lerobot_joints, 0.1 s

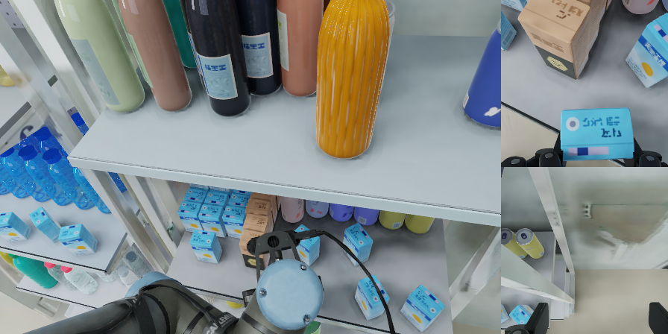R joints -74 -54 -112 -77 83 14, 377 -347 418, 48 -2 -88, -1 -100 2, 88. L joints -108 -83 -148 -23 105 -41, 329 104 74, 37 16 -92, 41 -91 0, 50. Camera 72 10 757, 61 26 -75, 25 -96 -12
{"right_j1.pos": -73.8, "right_j2.pos": -54.5, "right_j3.pos": -112.0, "right_j4.pos": -77.1, "right_j5.pos": 82.7, "right_j6.pos": 14.0, "right_grip.pos": 100, "left_j1.pos": -108.3, "left_j2.pos": -82.8, "left_j3.pos": -147.6, "left_j4.pos": -23.3, "left_j5.pos": 105.3, "left_j6.pos": -40.6, "left_grip.pos": 57}

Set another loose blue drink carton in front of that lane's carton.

{"right_j1.pos": -73.8, "right_j2.pos": -54.5, "right_j3.pos": -112.0, "right_j4.pos": -77.1, "right_j5.pos": 82.7, "right_j6.pos": 14.0, "right_grip.pos": 100, "left_j1.pos": -109.9, "left_j2.pos": -76.0, "left_j3.pos": -148.1, "left_j4.pos": -29.8, "left_j5.pos": 105.9, "left_j6.pos": -42.2, "left_grip.pos": 11}
